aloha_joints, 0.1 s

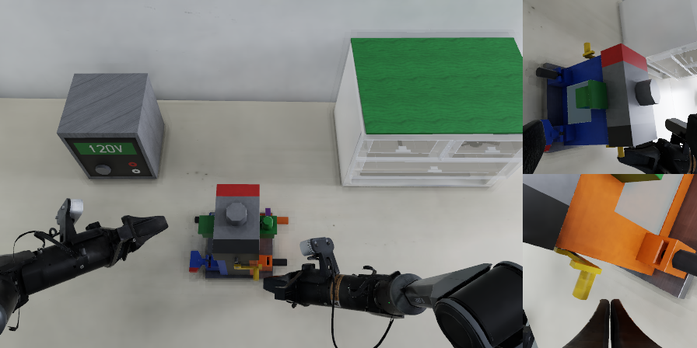R joints 29 107 -27 -52 -51 73, 230 -13 69, 23 83 -51, 35 -56 -75, 0. L joints 20 76 -30 -78 62 58, 279 202 196, 54 -71 -45, -5 -57 82, 99. Camera 4 4 865, 51 0 -86, 1 -100 0
[0.353, 1.332, -0.516, -1.368, 1.078, 1.016, 1.00, 0.513, 1.874, -0.471, -0.902, -0.891, 1.266, 0.00]

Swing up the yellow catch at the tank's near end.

[0.353, 1.332, -0.516, -1.368, 1.078, 1.016, 1.00, 0.513, 1.876, -0.471, -0.902, -0.894, 1.262, 0.00]
